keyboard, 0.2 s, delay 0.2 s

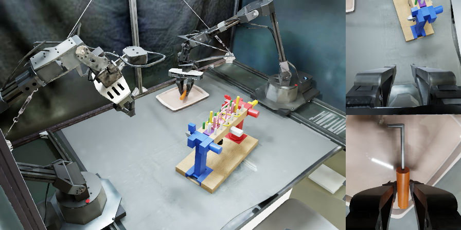R 53 724 1117, -2 98 -20, 92 -6 -38, 15. L -116 451 621, 38 89 25, 54 1 -84, 23. Camera 755, 0 60 80, 100 0 0

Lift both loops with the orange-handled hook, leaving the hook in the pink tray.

R> d3 f4 w1 l1 x15
